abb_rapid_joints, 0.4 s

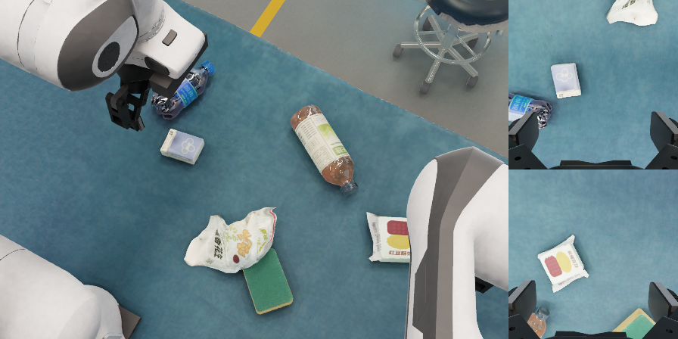R joints 1 -39 -1 -153 -1 113 45, 332 -250 308, -2 0 -100, -100 -1 2, 85. L joints 0 -41 -1 -154 -1 113 46, 326 242 299, -1 -1 -100, -100 2 1, 85. Camera 30 -77 1008, 35 18 -92, 46 -89 0
T_ROB_R: MoveAbsJ [1.0,-39.4,-1.0,-152.9,-0.8,112.6,45.5], vmax, fine, tool0;
T_ROB_R: g_MoveTo 85.0;
T_ROB_L: MoveAbsJ [-0.1,-40.5,-1.0,-154.4,-1.1,113.1,46.1], vmax, fine, tool0;
T_ROB_L: g_MoveTo 84.9;

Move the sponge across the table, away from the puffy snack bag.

T_ROB_R: MoveAbsJ [3.9,-39.7,-1.4,-155.2,-0.7,113.5,38.7], vmax, fine, tool0;
